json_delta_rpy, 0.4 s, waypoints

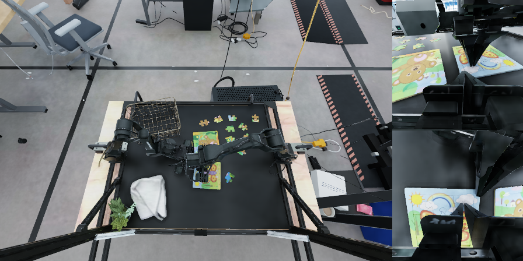R -55 -7 18, 1 17 -99, 100 -7 0, 3. L -24 26 13, -24 -90 -36, -96 26 -1, 0. Camera -247 14 910, 42 0 -91, 0 -100 0

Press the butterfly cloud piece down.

{"right": {"position": {"x": 14.4, "y": -21.5, "z": 10.5}, "rotation": {"roll": -1.3, "pitch": -0.6, "yaw": 2.1}, "grip": 0.54}}
